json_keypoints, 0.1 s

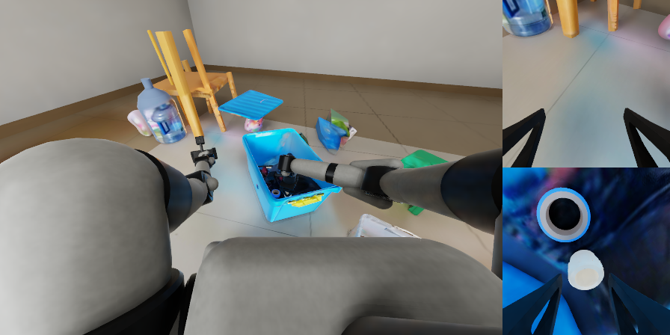R 491 -130 137, -5 -14 -99, 90 -44 2, 52. L 718 346 206, 85 24 -47, 27 -96 0, 89. Base. Camera 63 59 751, 70 1 -71, 1 -100 -1
{"right": {"points": [496.6, -113.1, 255.9, 458.4, -113.7, 136.6, 523.3, -145.3, 137.8]}, "left": {"points": [616.3, 316.8, 261.6, 733.4, 293.3, 205.7, 703.4, 398.4, 205.6]}, "base": [0.0, 0.0, 0.000]}

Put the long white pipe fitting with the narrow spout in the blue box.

{"right": {"points": [495.2, -111.7, 260.5, 457.4, -111.6, 140.9, 523.5, -142.8, 142.3]}, "left": {"points": [616.4, 316.8, 261.9, 733.5, 293.3, 206.0, 703.5, 398.4, 205.9]}}
